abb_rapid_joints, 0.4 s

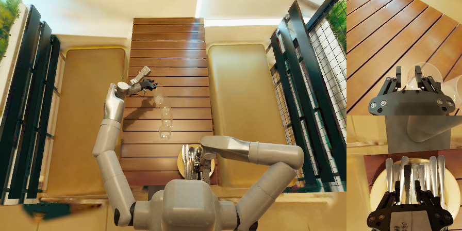R joints 118 36 -128 -123 20 -20 64, 195 -111 110, -33 1 -94, 0 100 0, 24. L joints -80 28 79 -36 -57 23 -44, 718 189 191, 59 -59 -55, -70 -71 0, 24. Camera 68 54 1231, 39 0 -92, 4 -100 1
T_ROB_R: MoveAbsJ [117.8,36.2,-128.2,-123.5,20.4,-19.9,64.3], vmax, fine, tool0;
T_ROB_R: g_MoveTo 24.5;
T_ROB_L: MoveAbsJ [-80.4,28.1,78.9,-36.2,-57.5,22.6,-44.2], vmax, fine, tool0;
T_ROB_L: g_MoveTo 23.8;

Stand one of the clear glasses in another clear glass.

T_ROB_R: MoveAbsJ [117.8,36.2,-128.2,-123.4,20.4,-19.9,64.2], vmax, fine, tool0;
T_ROB_R: g_MoveTo 23.5;
T_ROB_L: MoveAbsJ [-77.9,24.3,79.9,-29.8,-57.4,18.0,-44.9], vmax, fine, tool0;
T_ROB_L: g_MoveTo 24.1;
